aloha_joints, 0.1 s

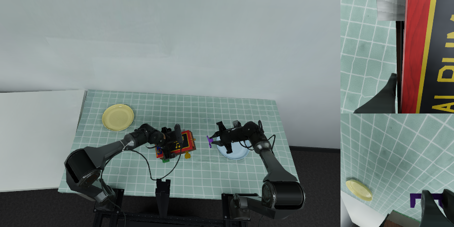R joints 3 77 -49 36 58 44, 259 -175 170, 18 50 -85, -85 -36 -39, 16. L joints -45 86 -57 -16 40 42, 221 14 152, 16 -43 -89, -98 -19 -9, 87. Camera -141 30 1025, 53 1 -85, 6 -100 3
[-0.793, 1.504, -0.997, -0.281, 0.701, 0.737, 0.87, 0.053, 1.340, -0.851, 0.636, 1.006, 0.763, 0.16]

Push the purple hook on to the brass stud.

[-0.847, 1.477, -0.923, -0.275, 0.595, 0.684, 0.74, 0.110, 1.303, -0.864, 0.610, 1.013, 0.849, 0.01]
